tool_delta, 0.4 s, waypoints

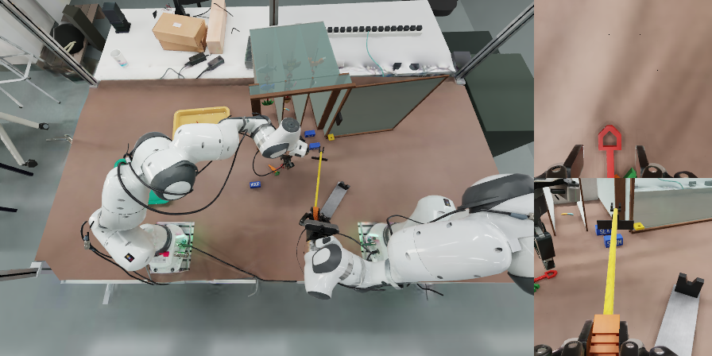R 197 890 144, 14 55 82, 98 1 -17, 22. L 77 998 419, 0 100 -1, 45 -1 -89, 47. Camera 1051, -1 95 32, 100 2 0

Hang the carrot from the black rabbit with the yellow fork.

R500500500500500500478 L503498540501500499501
